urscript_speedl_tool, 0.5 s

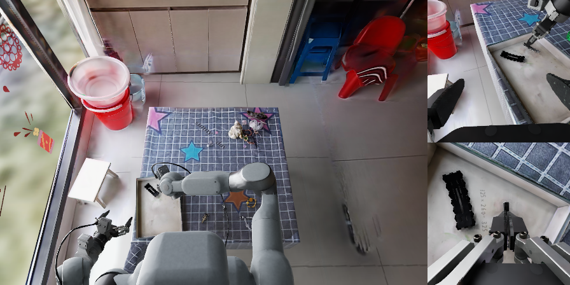R -214 1262 472, -21 93 31, 84 0 55, 6. L -369 1136 295, 23 57 79, 97 -2 -26, 100. Camera 1291, 2 87 50, 100 -2 0

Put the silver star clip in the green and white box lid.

speedl(in_tool([-0.003, 0.000, 0.010, -0.01, 0.00, 0.01]), a=5) # right
rq_move(183) # right
speedl(in_tool([0.000, 0.000, 0.000, 0.00, 0.00, 0.00]), a=5) # left
rq_move(0) # left
